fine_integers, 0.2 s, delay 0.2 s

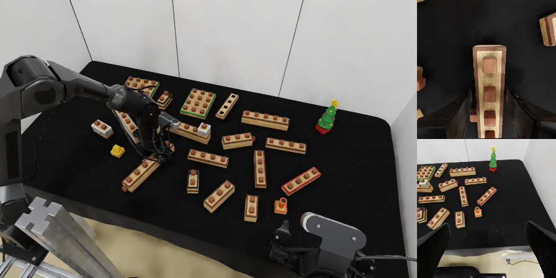R 96 -311 250, 83 0 -56, -1 -100 -1, 101. L 300 124 22, 0 0 -100, -31 -95 0, 48. Camera -133 -193 736, 60 20 -77, 32 -95 0
9550,-31076,25029,-27676,178,-14711,10060,30028,12390,2242,-31013,4899,80,4781

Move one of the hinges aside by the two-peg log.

11109,-30206,26672,-28373,-2216,-13358,10060,30325,12617,5684,-31050,4811,-48,4794
